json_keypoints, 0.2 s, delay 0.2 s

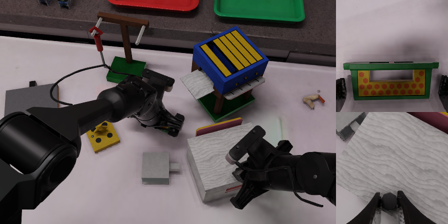R 259 -103 115, 31 40 -86, 79 -61 0, 17. L 409 91 22, 31 -10 -95, -30 -95 0, 99. Camera 2 15 752, 51 6 -86, 11 -99 0
{"right": {"points": [221.5, -151.4, 218.1, 243.9, -91.6, 114.9, 273.2, -114.1, 114.8]}, "left": {"points": [371.3, 102.4, 135.9, 390.7, 34.4, 22.2, 426.8, 147.6, 22.7]}}

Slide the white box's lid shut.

{"right": {"points": [221.5, -151.6, 218.1, 250.6, -96.9, 114.9, 266.4, -109.1, 114.8]}, "left": {"points": [376.0, 101.5, 128.0, 396.8, 32.4, 15.0, 432.6, 146.4, 15.1]}}
